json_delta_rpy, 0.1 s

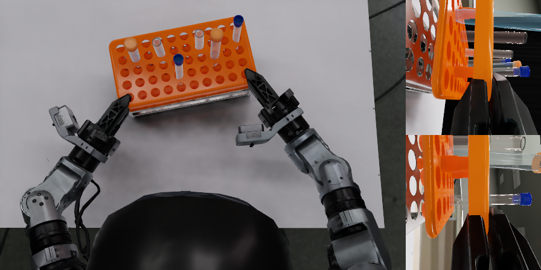R 332 -68 133, 79 62 0, 0 0 100, 2. L 278 140 133, 85 -52 0, 0 0 100, 2. Camera 110 5 798, 17 1 -99, 4 -100 0

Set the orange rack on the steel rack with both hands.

{"right": {"position": {"x": 0.1, "y": 0.4, "z": -2.2}, "grip": 0.00}, "left": {"position": {"x": 0.1, "y": 0.4, "z": -2.6}, "grip": 0.00}}
